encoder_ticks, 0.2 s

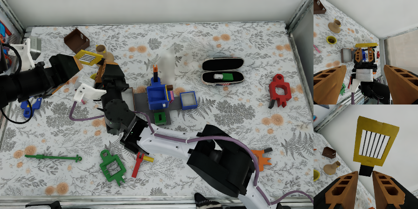R joints 60 128 86 53 47 -65, 401 144 249, 97 22 13, 2 -57 82, 28. L joints 2 74 81 -53 37 -28, 334 215 317, 57 -60 -55, 0 -68 73, 78. Camera 5 -2 845, 42 0 -91, -1 -100 -1
2732,3502,3024,2655,2582,1309,28,2066,2894,2969,1450,2475,1724,78

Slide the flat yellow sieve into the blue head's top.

2746,3534,3031,2755,2595,1292,14,2066,2894,2969,1450,2473,1724,78
